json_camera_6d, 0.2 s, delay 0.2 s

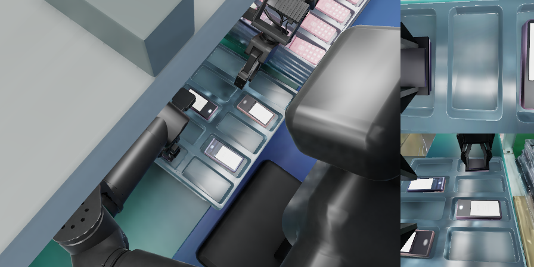R 116 -141 873, -36 69 62, 48 -43 76, 54. L -101 40 947, -1 30 95, 82 55 -17, 48. Camera 944, 0 -30 -95
{"right": {"position": [0.116, -0.141, 0.873], "rotation": [-0.797, -0.578, 0.174, 0.481, -0.435, 0.761], "gripper": 0.054}, "left": {"position": [-0.101, 0.040, 0.947], "rotation": [0.577, -0.778, 0.249, 0.817, 0.553, -0.165], "gripper": 0.048}}

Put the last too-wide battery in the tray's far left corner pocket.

{"right": {"position": [0.116, -0.141, 0.873], "rotation": [-0.797, -0.578, 0.174, 0.482, -0.435, 0.761], "gripper": 0.055}, "left": {"position": [-0.100, 0.040, 0.949], "rotation": [0.581, -0.776, 0.247, 0.814, 0.557, -0.167], "gripper": 0.063}}
